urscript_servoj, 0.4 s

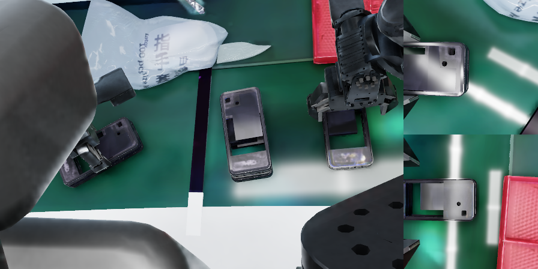R joints -48 -49 76 -87 -123 52 -55, 365 -239 65, 0 0 -100, 10 -99 0, 94. L joints -67 45 -108 -102 79 60 14, 311 220 32, 0 0 -100, -85 -52 0, 73. Camera 4 -192 879, 36 23 -91, 8 -97 -21
servoj([-0.8342, -0.8584, 1.3199, -1.5187, -2.1544, 0.9032, -0.9612]) # right
rq_move(31) # right
servoj([-1.1745, 0.7866, -1.8904, -1.7730, 1.3828, 1.0522, 0.2414]) # left
rq_move(81) # left

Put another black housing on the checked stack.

rq_move(30) # right
servoj([-1.1720, 0.7817, -1.8952, -1.7674, 1.3744, 1.0466, 0.2349]) # left
rq_move(103) # left
